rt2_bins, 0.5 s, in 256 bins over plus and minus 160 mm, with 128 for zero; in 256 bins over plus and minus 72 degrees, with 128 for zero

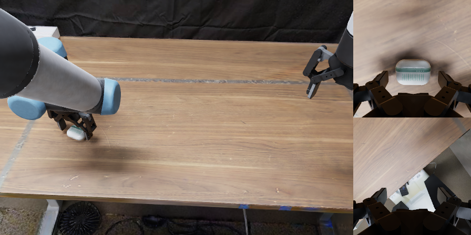R 337 -251 308, 0 1 -100, -67 -74 -1, 85. L 501 347 20, 0 0 -100, -37 -93 0, 85. Camera -100 30 723, 69 2 -72, 4 -100 0

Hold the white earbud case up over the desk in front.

0 128 128 128 128 128 128 0 128 128 128 128 128 127 183
